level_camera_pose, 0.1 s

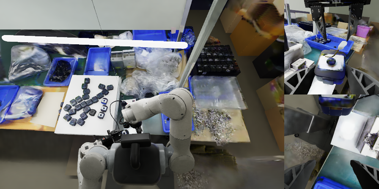R -35 987 227, 11 99 -12, -39 16 91, 61. L -146 1012 183, 87 24 43, 47 -12 -88, 46. Camera 1197, -1 89 45, 100 1 0
R491747307511599488461516591061 L463753296587524543547488412046

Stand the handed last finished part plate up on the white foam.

R501739312510599488461516591062 L451746296581518556558494419030
